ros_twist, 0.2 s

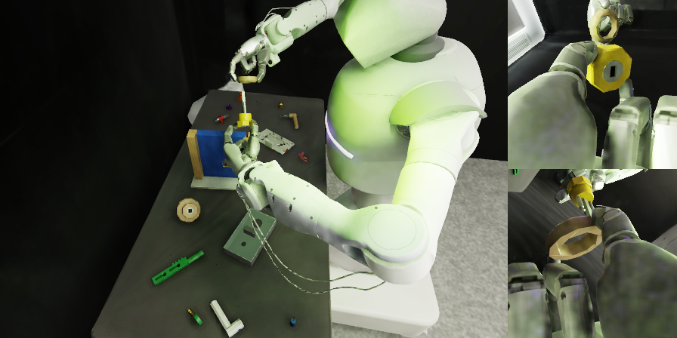R 427 -111 364, -1 82 -58, -100 -1 1, 57, tips -57 -56 202, -56 -127 201, -29 -73 101, -9 -76 96, 11 -84 87. L 421 51 307, -23 -94 23, 80 -32 -50, 42, tips -48 71 197, -48 124 197, -23 80 98, -2 81 92, 15 86 84. Camera 364 727 826, 4 -70 -72, -100 -5 0

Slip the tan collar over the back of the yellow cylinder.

right_twist: {linear: {x: 0.005, y: 0.051, z: 0.033}, angular: {x: 0.04, y: -0.02, z: 0.08}}
right_gripper: {position: 0.014}
right_thumb: {thumb_x: 0.000, thumb_y: 0.000, thumb_z: 0.000}
right_index: {index_x: 0.000, index_y: 0.000, index_z: 0.000}
right_middle: {middle_x: 0.000, middle_y: 0.000, middle_z: 0.000}
right_ring: {ring_x: 0.000, ring_y: 0.000, ring_z: 0.000}
right_little: {little_x: 0.000, little_y: 0.000, little_z: 0.000}
left_twist: {linear: {x: 0.000, y: 0.000, z: 0.000}, angular: {x: 0.00, y: 0.00, z: 0.00}}
left_gripper: {position: 0.000}
left_thumb: {thumb_x: 0.000, thumb_y: 0.000, thumb_z: 0.000}
left_index: {index_x: 0.000, index_y: 0.000, index_z: 0.000}
left_middle: {middle_x: 0.000, middle_y: 0.000, middle_z: 0.000}
left_ring: {ring_x: 0.000, ring_y: 0.000, ring_z: 0.000}
left_little: {little_x: 0.000, little_y: 0.000, little_z: 0.000}
